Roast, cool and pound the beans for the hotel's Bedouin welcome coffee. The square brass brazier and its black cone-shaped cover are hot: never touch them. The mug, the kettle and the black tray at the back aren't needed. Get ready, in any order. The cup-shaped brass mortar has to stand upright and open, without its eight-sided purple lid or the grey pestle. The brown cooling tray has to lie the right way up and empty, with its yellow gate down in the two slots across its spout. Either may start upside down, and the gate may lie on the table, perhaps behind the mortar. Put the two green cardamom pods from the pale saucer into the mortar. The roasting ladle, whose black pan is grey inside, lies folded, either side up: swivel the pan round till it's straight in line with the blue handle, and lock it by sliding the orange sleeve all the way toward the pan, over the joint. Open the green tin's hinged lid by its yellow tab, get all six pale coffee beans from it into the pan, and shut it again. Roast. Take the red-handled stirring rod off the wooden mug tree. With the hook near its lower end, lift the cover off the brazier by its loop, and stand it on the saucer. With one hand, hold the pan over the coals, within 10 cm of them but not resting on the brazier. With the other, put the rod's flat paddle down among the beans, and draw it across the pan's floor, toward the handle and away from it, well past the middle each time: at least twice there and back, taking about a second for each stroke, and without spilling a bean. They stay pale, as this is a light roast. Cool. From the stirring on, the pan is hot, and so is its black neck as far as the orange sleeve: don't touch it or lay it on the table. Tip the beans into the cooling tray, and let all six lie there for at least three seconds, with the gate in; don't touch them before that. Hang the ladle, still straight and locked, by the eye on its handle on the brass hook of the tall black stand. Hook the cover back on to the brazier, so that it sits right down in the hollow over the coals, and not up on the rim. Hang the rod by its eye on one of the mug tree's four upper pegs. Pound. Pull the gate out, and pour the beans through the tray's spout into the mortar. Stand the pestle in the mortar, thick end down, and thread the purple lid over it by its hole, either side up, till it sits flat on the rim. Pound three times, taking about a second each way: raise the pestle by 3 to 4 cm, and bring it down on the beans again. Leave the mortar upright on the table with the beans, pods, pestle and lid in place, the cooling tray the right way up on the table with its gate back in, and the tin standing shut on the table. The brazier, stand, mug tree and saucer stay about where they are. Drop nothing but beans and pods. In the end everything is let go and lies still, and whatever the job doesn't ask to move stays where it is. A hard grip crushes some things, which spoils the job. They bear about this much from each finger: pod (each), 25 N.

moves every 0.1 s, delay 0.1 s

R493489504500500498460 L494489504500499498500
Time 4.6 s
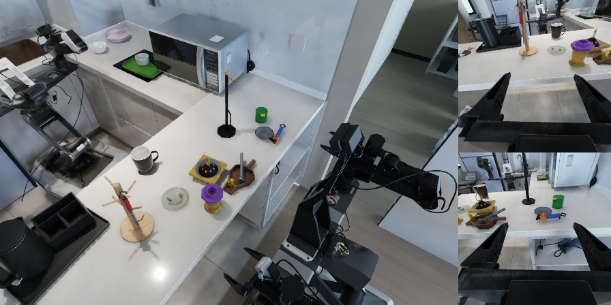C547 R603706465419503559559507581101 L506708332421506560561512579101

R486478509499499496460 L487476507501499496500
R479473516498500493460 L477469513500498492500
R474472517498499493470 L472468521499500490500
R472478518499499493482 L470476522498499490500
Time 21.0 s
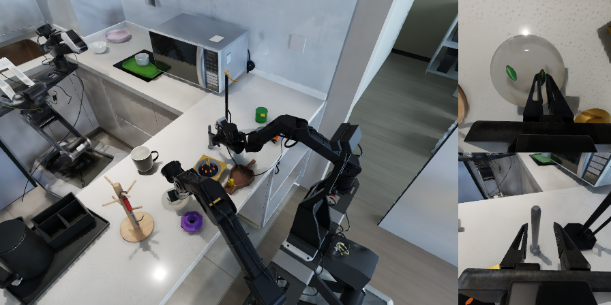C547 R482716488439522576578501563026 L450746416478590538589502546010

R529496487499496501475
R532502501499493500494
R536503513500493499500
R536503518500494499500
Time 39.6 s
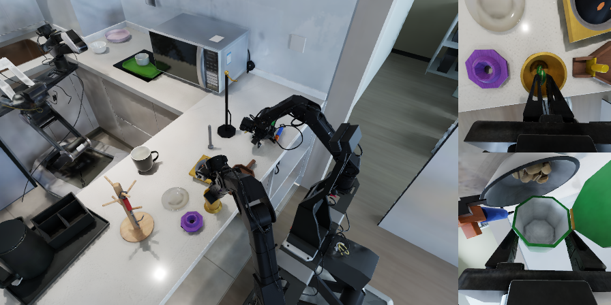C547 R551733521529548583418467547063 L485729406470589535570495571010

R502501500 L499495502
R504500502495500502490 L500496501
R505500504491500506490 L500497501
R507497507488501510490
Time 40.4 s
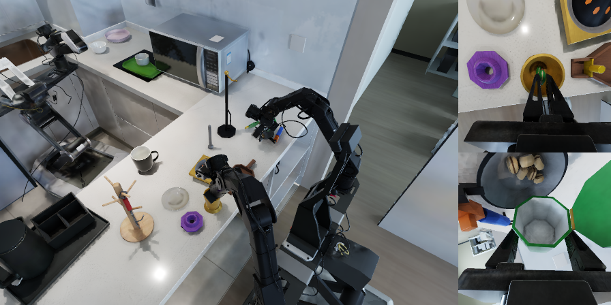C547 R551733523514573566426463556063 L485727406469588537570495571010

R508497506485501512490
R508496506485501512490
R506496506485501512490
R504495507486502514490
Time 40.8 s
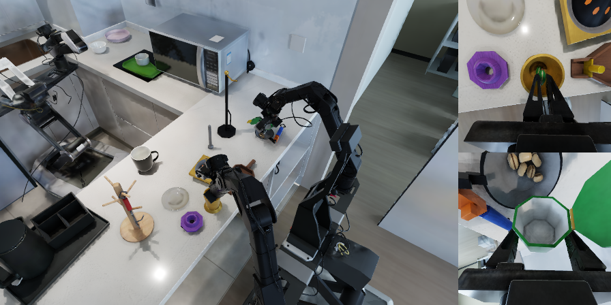C547 R553733524501587548433465565063 L485727406469588537570495571010

R504495509487503514490
R503495510489505515490
R501495511490506515490
R499496511490508516490
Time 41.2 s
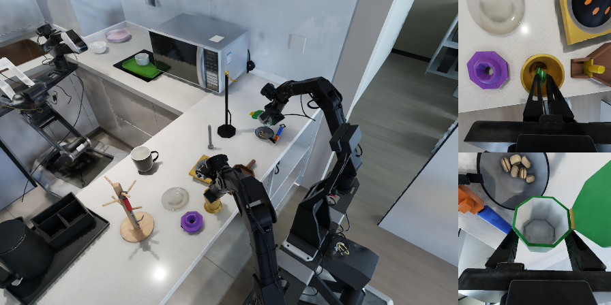C547 R553732526484593533444464574063 L485727406469588537570495571010

R498497512490509516490
R498498512491509516490
R497499512492510515490
R497501512492510515490
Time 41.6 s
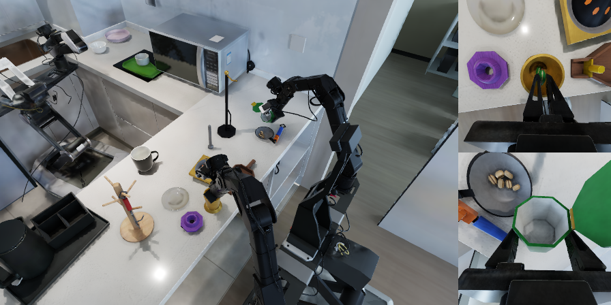C547 R551729530466591525463463585063 L485727406469588537570495571010

R497503511492510515490
R498504511492511515490
R498504511492510515490
R497505511492510515490
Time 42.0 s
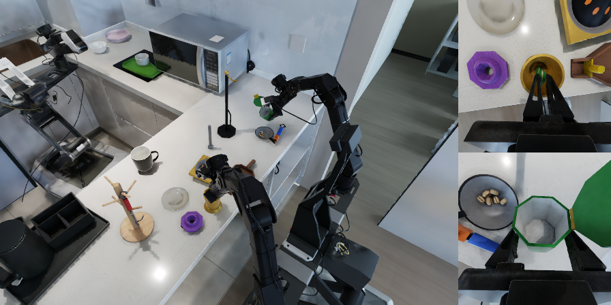C547 R549729534450584521484467593063 L485727406469588537570495571010

R497507511492510515490
R497508510492510515490
R498510510492510515490
R498511510492510515490
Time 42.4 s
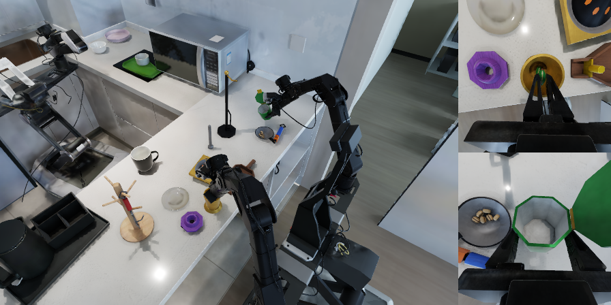C547 R546730539436573522504475597063 L485727406469588537570495571010

R498512510492510515490
R497513510492509515490
R497513510492509515490
R498515510492510515490
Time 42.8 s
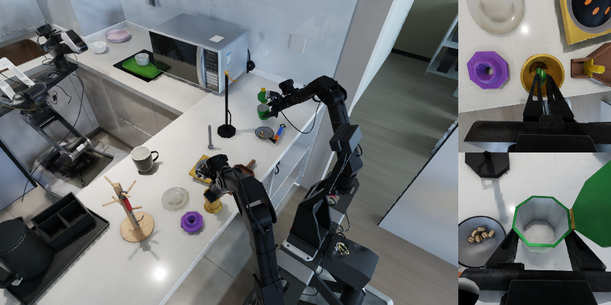C547 R544734543424561524523489597063 L485727406469588537570495571010

R498515509493510515490
R499520506494507511490
R499524504496504508490
R500523502497502504490
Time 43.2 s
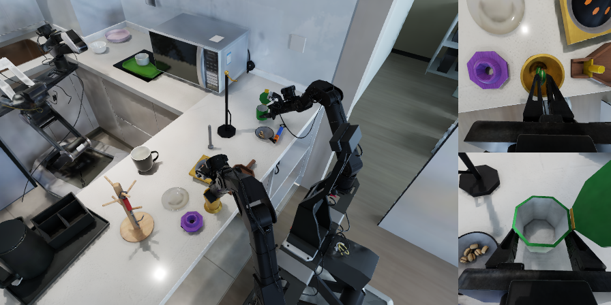C547 R543739546418549530535501594063 L485727406469588537570495571010

R501519500
R501509499
R501504499
R501503499499500500528
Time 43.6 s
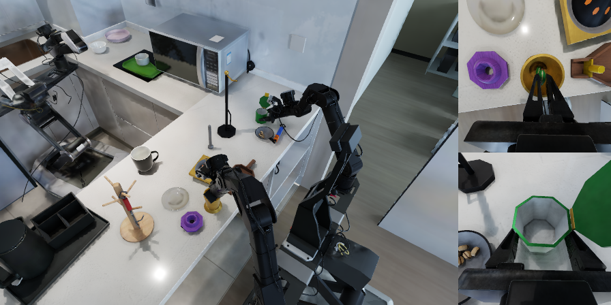C547 R543743547418549530535502594063 L485727406469588537570495571010

R501503499499500500528
R501503499499499500524
R501503498499499500506
R502504499
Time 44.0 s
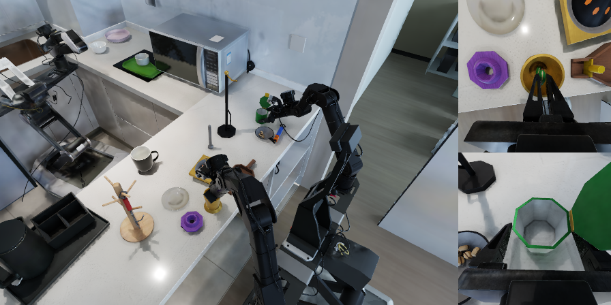C547 R543743546417548529535502594089 L485727406469588537570495571010

R502503500
R501502500
R511494495
R521487492
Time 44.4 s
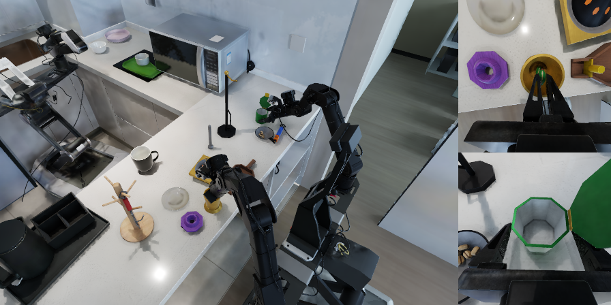C547 R544743546417548529534503594089 L485727406469588537570495571010

R530480493501500501460
R531476496502499501460
R531476502501497501460
R529474507500495502460
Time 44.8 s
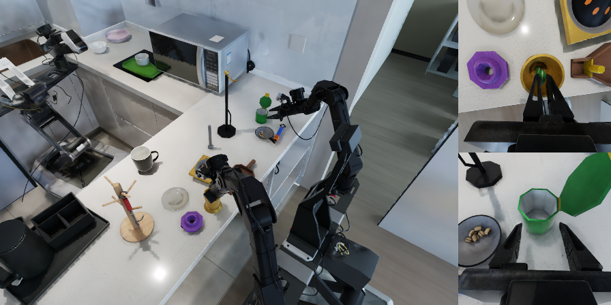C547 R555735543416547526531503595045 L485727406469588537570495571010

R529473513501496503460
R518481511502498502471
R509482517501497502489
R503478523501494503500
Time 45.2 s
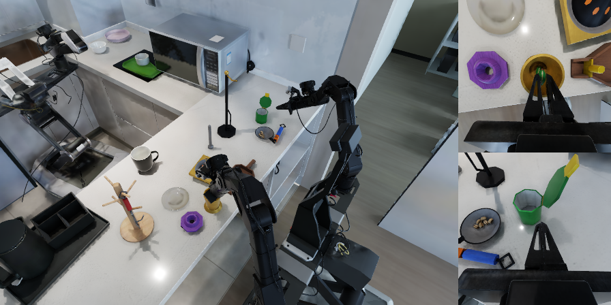C547 R563728547413545521525504597000 L485727406469588537570495571010

R503480526501496502500
R500484525501498501500
R495487521501497502500
R494488519501497502500
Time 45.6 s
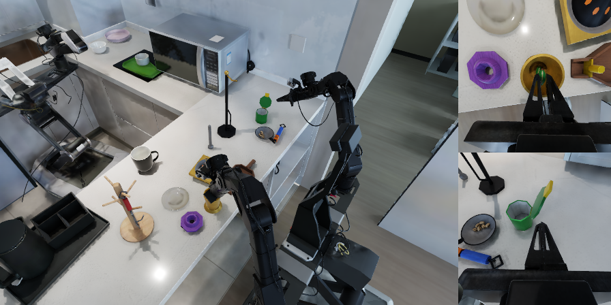C547 R563720556411542517520504598000 L485727406469588537570495571010

R496493513
R496494511501498500500
R497494510
R497494510501499501500
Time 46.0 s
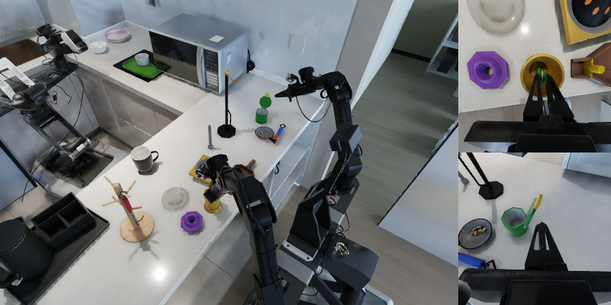C547 R561718560410541514518504598000 L485727406469588537570495571010

R497495508
R498496508501499501500
R498496507
R498496507500499500500
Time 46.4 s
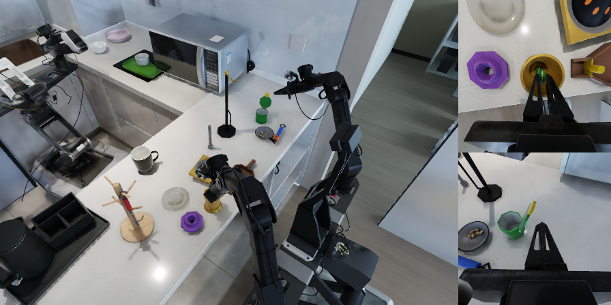C547 R560716563409540514517503599000 L485727406469588537570495571010

R498497506
R499498504
hold
hold
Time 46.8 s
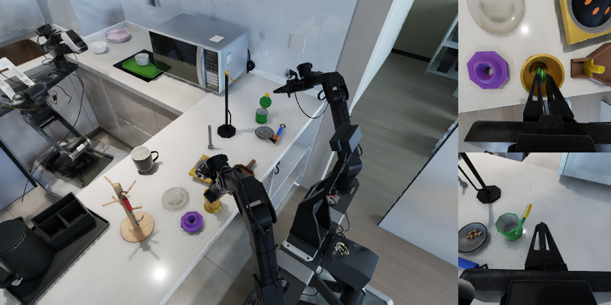C547 R560716564410540513516504599000 L485727406469588537570495571010

hold
R489505501 L500501500500500500516
R477510502 L500501500500500500516
R471510496500501500500 L500500500500500500510
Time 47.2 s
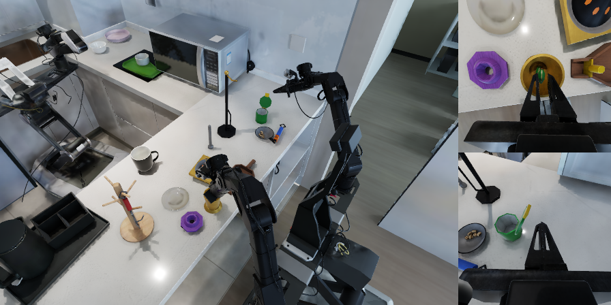C547 R557717565409540514517503599000 L485727406469588537570495571024

R470506490
R477499478
R482492470
R484495464 L501492499
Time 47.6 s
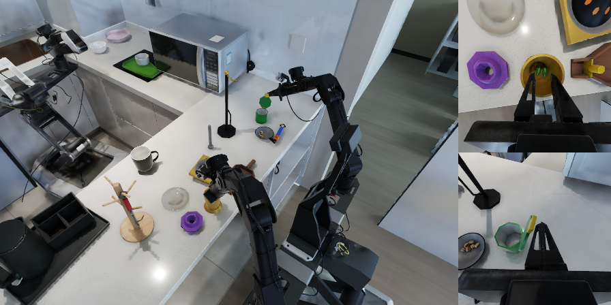C547 R548718559410540515518504598000 L485727406469588537570495571025

R484501463 L502483497
R486512465 L503477497
R487519467 L502474497
R490528474 L501483499
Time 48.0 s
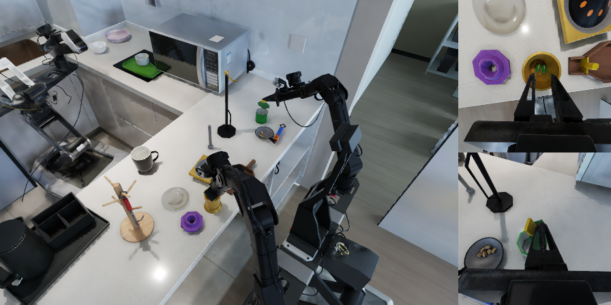C547 R543720547409539515517502598000 L486721405469588536570495571025

R492534478 L500492500
R495533486
R498530491
R499517496
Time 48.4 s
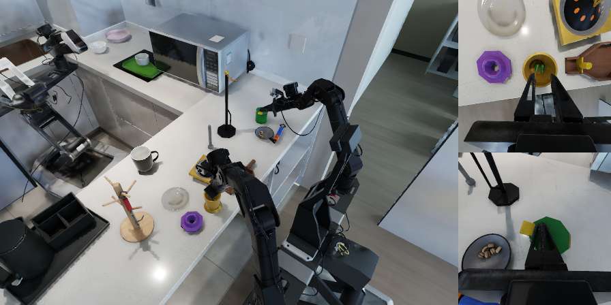C547 R541731542409540514517502599000 L486719406469587537570495571025

R499507498
R502494497497502499531
R504483497495504499531
R508483493489507499522
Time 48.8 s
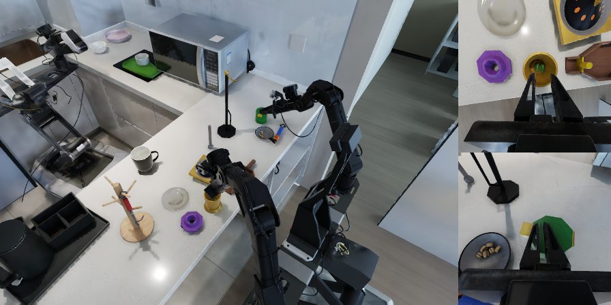C547 R542731541410541515519506598026 L486719405469588537570495571025

R510486491486509500505
R513492489485510500500
R514495489484510499500
R514496489484510499500
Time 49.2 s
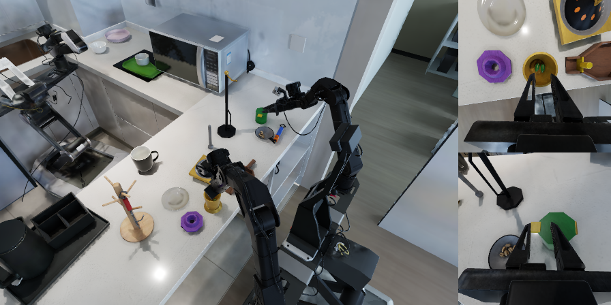C547 R546727537412544517531526591030 L486719405469588537570495571025

R513495490485510500500
R513497489484511500500
R514499490484511499500
R514500489484510499500
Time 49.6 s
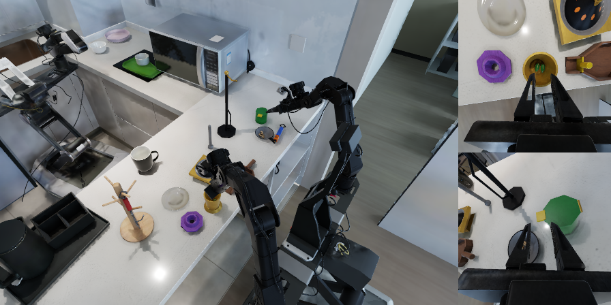C547 R550726534415549519544546577030 L486719405469588537570495571025

R514500490484510499500
R514502490484510499500
R513502490484511499500
R514502489484511499500
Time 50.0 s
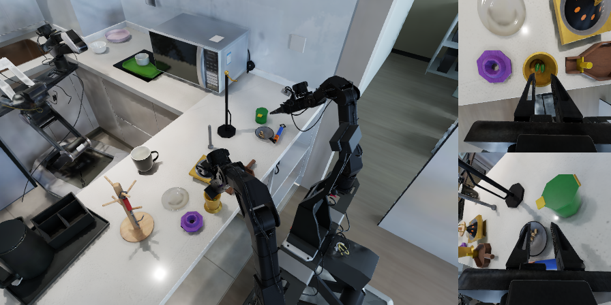C547 R555726530418554519554561557030 L486719405469588537570495571025

R514502489485510500500
R514503490484510500500
R513504490484510499500
R513505489484510499500
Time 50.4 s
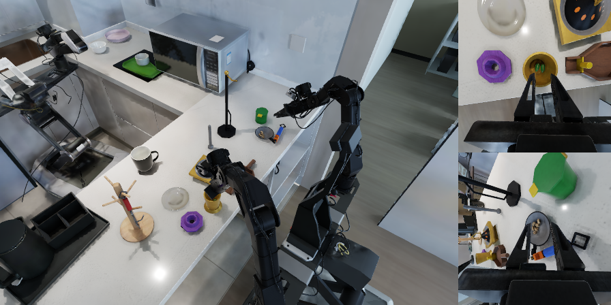C547 R560728526421559518561571534030 L486719405469588537570495571025

R513504489484510499500
R514506489484511499500
R514506489484511500500
R514508489484510500500
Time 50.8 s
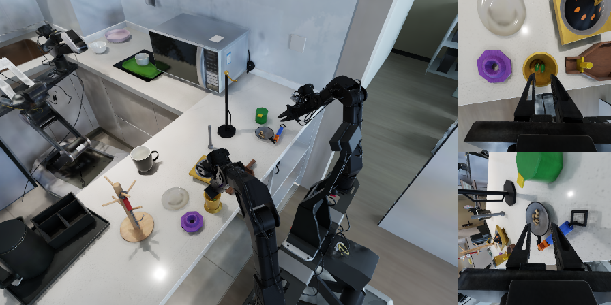C547 R565730522424563515565576508030 L486719405469588537570495571025

R513510490484510499500
R508506493490506499500
R507506494492505499500
R507507494492505500500
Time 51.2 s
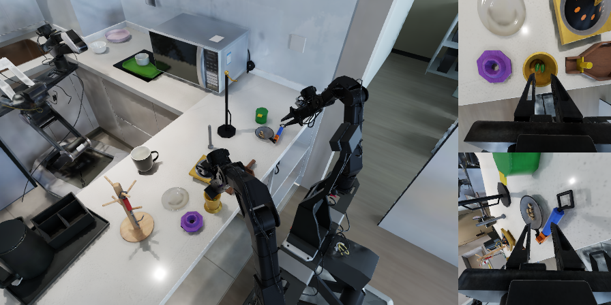C547 R569733520426566513565575489030 L486719405469588537570495571025

R507508494491505500500
R506507494492505500500
R504505496495503500500
R504505496495503499500
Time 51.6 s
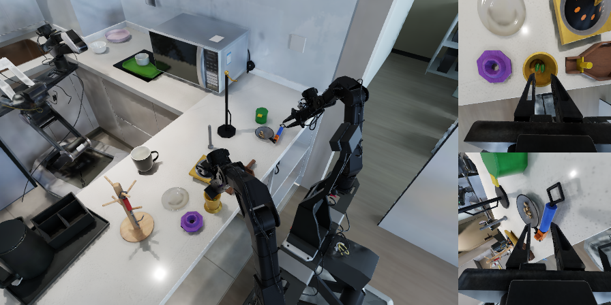C547 R571735518427567511564574479030 L486719405469588537570495571025

R505505496494504499500
R506506495493504500500
R505506496494503500500
R503504497497502499500
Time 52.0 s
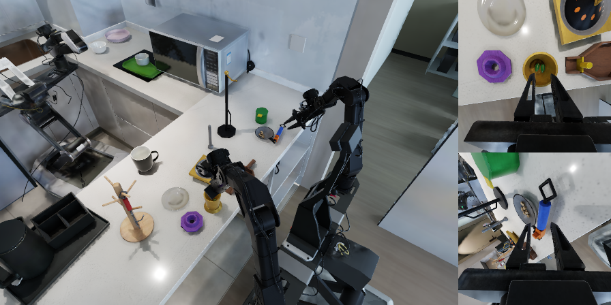C547 R573736517427568509563572471030 L486719405469588537570495571025

R501502498
hold
hold
hold
hold
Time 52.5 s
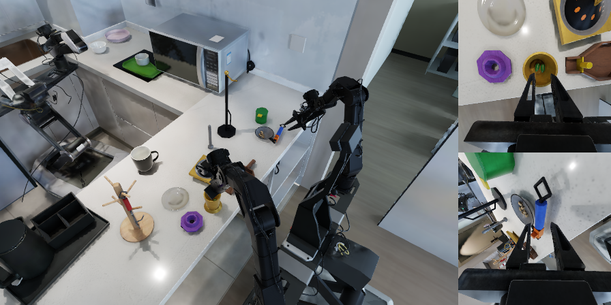C547 R573737516428568509563571469030 L486719405469588537570495571025

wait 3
R493506502500499500500
R486511503501498500500
R485513503
R488512501
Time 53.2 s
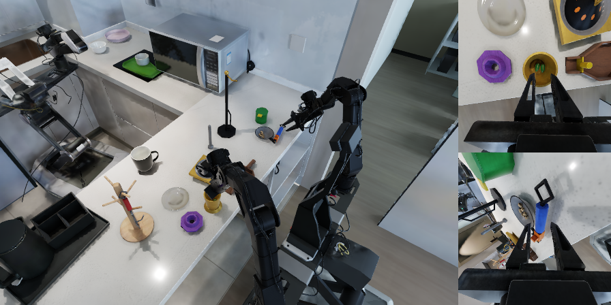C547 R570740517427568508564571470030 L486719405469588537570495571025

R490509501
R491508500
R493508500500499499500
R494507500
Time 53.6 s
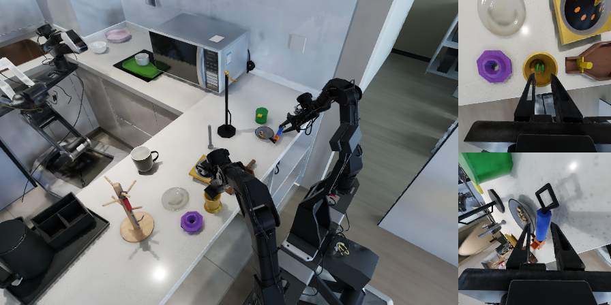C547 R567743518428569508564571471030 L486719405469588537570495571025

R494506500
R493505501
R494505501
R496504500
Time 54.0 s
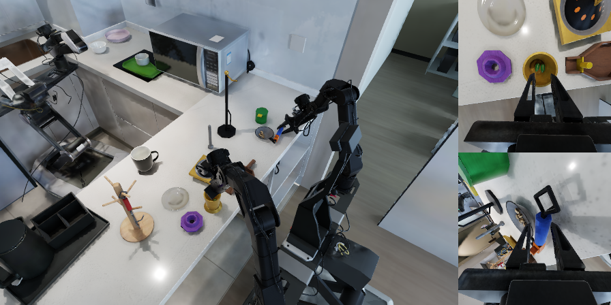C547 R565745518428569508564571471030 L486719405469588537570495571025

R498502500
R499501500501500500470
R499501500500500500470
R499500500500499500481
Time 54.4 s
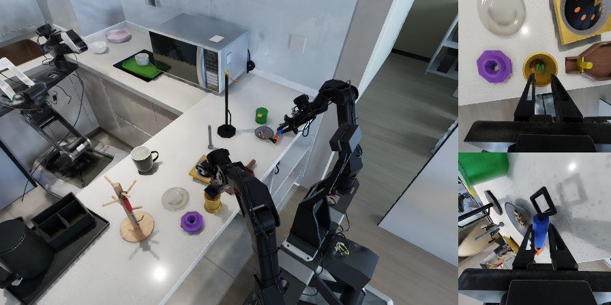C547 R564745518428569508564571471020 L486719405469588537570495571025

R499500500500499500481
R500501500500500500481
hold
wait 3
R500486500 L503494510500504499474
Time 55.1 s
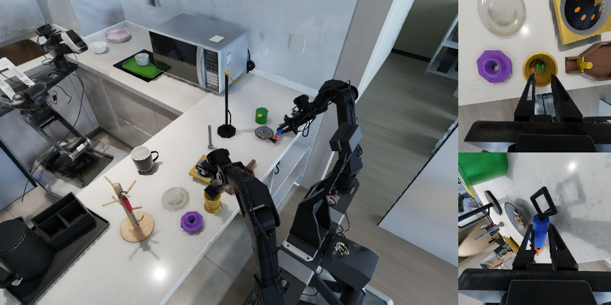C547 R564745518428569508564571471020 L486719405469588537570495571025

R500472501 L505488520501507497474
R493467493502496501490 L506483529502509496487
R484468486505493503490 L506484529501509496500
R479479475503490502490 L506484530501509497500
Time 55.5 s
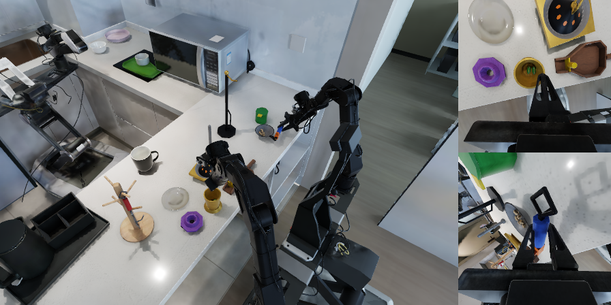C547 R562737515428570505566570473020 L488712413477588541577490564000

R479486471502489501490 L506484530501509497500
R478488471502489501490 L506486530501509496500
R477487471503490501490 L505487529501509496500
R478486471503489501490 L502495519500505498500
